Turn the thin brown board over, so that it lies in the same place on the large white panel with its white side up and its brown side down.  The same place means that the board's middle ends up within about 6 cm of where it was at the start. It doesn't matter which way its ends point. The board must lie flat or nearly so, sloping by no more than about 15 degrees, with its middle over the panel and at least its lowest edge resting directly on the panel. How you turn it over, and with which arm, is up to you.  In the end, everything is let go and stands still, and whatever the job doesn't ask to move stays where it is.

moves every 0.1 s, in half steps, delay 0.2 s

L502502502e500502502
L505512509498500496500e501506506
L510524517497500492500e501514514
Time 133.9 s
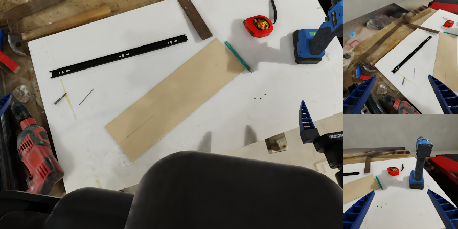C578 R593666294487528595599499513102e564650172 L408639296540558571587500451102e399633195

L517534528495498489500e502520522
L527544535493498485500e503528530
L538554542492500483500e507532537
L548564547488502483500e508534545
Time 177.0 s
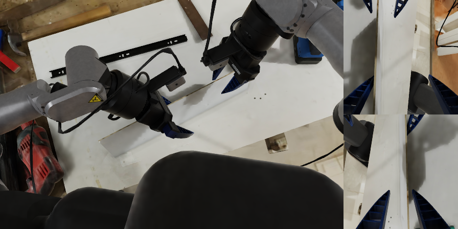C578 R533681308468587464454519587053e579601276 L508680284567574487540450423103e403631265

R520448520506500501524
R515440509508500503527
R512438503508500505516
R508448499508498505509e527450489
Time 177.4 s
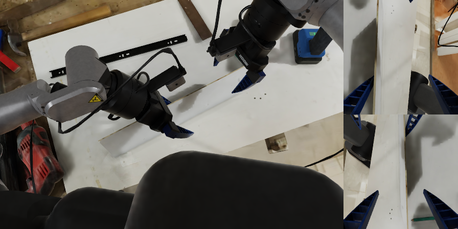C578 R536672311468589467455516588093e581594275 L508680284567574487540450423103e403631265

R504460498506500503500e519450490
R510484499
R504496500
hold
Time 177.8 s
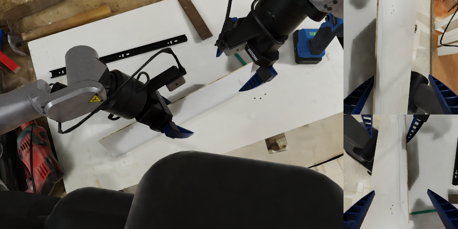C578 R537663311466589470454512588101e585587273 L508680284567574487540450423103e403631265

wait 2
L497500506498500498500
L493502511494500495500
L491502515492500495500
L490504517490498497500
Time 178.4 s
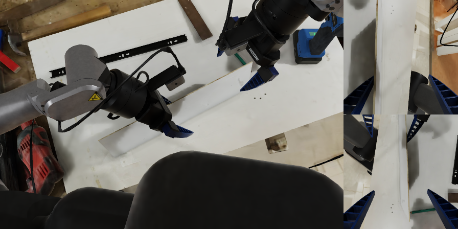C578 R537663311466589470454512588101e586586273 L507680285568572486539448424103e403631265

L493504515490498497500
L495502516492500495500
L495502514492500495500
L495502516492500495500
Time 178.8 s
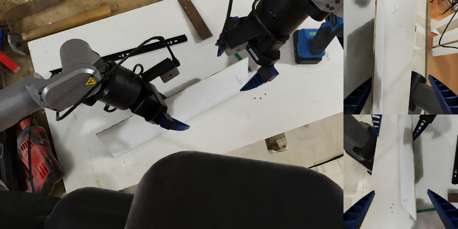C578 R537663311466589470454512588101e586586273 L505681288569570482538443427103e403632265

L495502514492500495500
L495502514490500495500
L497504514490500495500
L497504514492500495500
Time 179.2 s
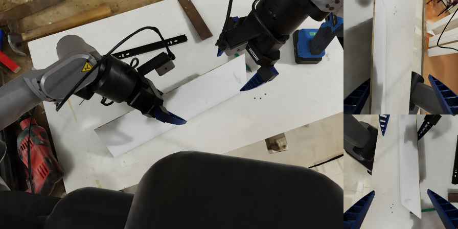C578 R537663311466589470454512588101e586586273 L504682291571566478536438431103e404632265

L497504514492500495500
L495504514492500495500
L495506514490498495500
L497506516490498495500
